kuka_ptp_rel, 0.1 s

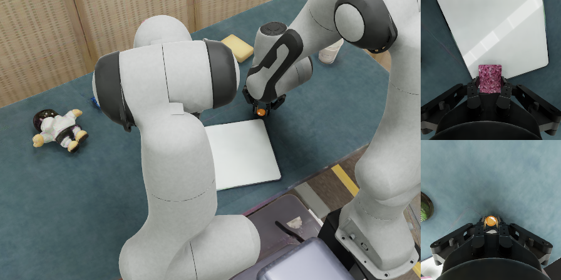R joints 8 17 0 -144 0 161 6, 456 -181 19, 0 0 -100, -67 -74 0, 26. L joints -11 16 -6 -141 3 154 60, 452 107 42, -3 1 -100, -83 56 3, 51. Camera -293 346 1121, 52 -24 -82, -42 -91 0

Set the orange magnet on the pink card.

R: GRIP(0.0)
L: PTP_REL {A1 -1.16, A2 -0.68, A3 -0.53, A4 -1.16, A5 0.11, A6 0.53, A7 -1.80}
L: GRIP(10.9)
